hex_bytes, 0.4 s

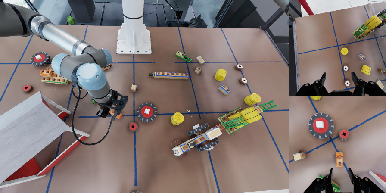R -147 609 209, 0 100 0, -41 0 -91, 55. L 791 443 388, 1 99 -10, -99 3 16, 87. Camera 700, 4 90 42, 100 -5 0

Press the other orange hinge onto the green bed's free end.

7F07FF8028008008005F1800800800800800800007
